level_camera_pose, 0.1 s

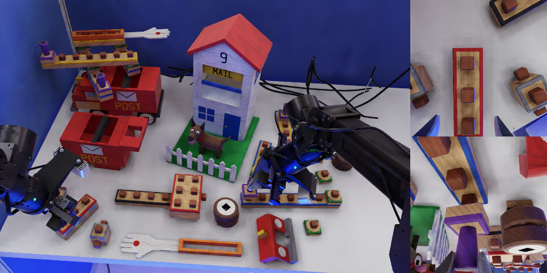R 122 618 446, -50 85 14, -25 1 -97, 18. L -264 627 377, 21 92 32, 84 0 -55, 44. Camera 701, 2 73 68, 100 -3 0
R530655362450585514475501403018 L434657344521592532584500445044

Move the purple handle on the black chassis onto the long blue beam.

R530655362450585514475501403000 L434657344521593532584500445045
